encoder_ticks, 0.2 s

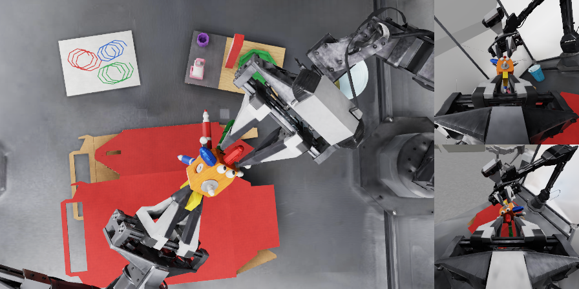R joints -30 -14 19 62 70 -101, 22 -72 328, -59 66 -46, 65 73 22, 27. L joints -30 20 12 103 91 -87, -36 -14 288, 80 -57 20, -37 -72 -58, 12. Camera 1 -9 867, 6 -7 -100, -2 -100 7
1705,1892,2268,2756,2848,895,27,1706,2277,2190,3216,3086,1063,12

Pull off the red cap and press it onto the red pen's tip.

1705,1892,2275,2758,2846,890,28,1707,2275,2187,3215,3087,1060,0
